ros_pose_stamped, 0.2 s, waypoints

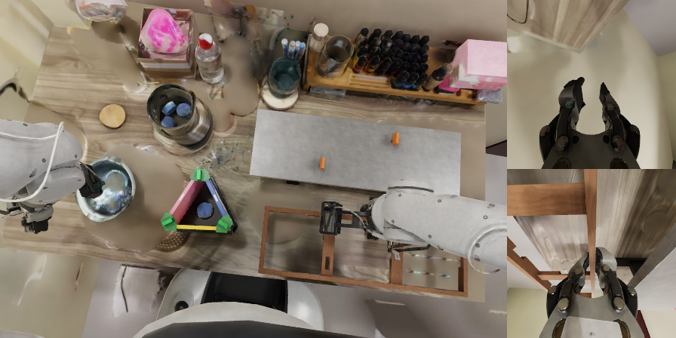R 298 -229 69, -2 -1 -100, 100 7 -2, 11. L 164 464 201, -42 49 -77, -78 -62 3, 26. Camera 223 24 913, 17 3 -99, 18 -98 0
right_pose: {position: {x: 0.2984, y: -0.2286, z: 0.0692}, orientation: {x: -0.681, y: -0.732, z: 0.008, w: 0.005}}
right_gripper: {position: 0.0107}
left_pose: {position: {x: 0.1641, y: 0.4636, z: 0.2009}, orientation: {x: -0.845, y: 0.412, z: 0.313, w: 0.135}}
left_gripper: {position: 0.0260}

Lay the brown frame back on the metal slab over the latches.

right_pose: {position: {x: 0.3053, y: -0.2276, z: 0.1301}, orientation: {x: -0.681, y: -0.732, z: 0.002, w: 0.001}}
right_gripper: {position: 0.0000}
left_pose: {position: {x: 0.1641, y: 0.4637, z: 0.2009}, orientation: {x: -0.845, y: 0.412, z: 0.313, w: 0.135}}
left_gripper: {position: 0.0269}
